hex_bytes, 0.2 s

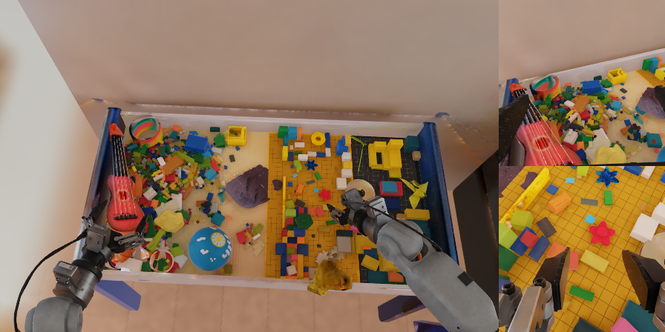R 271 1183 458, -26 77 59, 89 -4 45, 48. L -271 983 369, 30 30 91, 95 0 -31, 100. Camera 1283, 2 90 44, 100 -2 0

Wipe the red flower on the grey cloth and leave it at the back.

82B8258BA8827067B4865800800800800800800000
